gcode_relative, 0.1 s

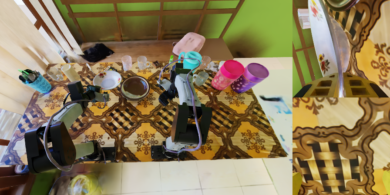R 290 -221 133, 9 8 -99, 64 -76 0, 94. L 365 208 130, 77 -27 -58, -55 18 -81, 4. Camera -63 -72 782, 48 -1 -87, -3 -100 0

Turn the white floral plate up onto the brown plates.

T1 G91 G1 X0.0 Y0.0 Z0.0 A0.0 B0.0 C0.0 S94.4
T2 G91 G1 X-0.5 Y-13.7 Z-1.0 A0.0 B0.2 C-2.1 S0.0
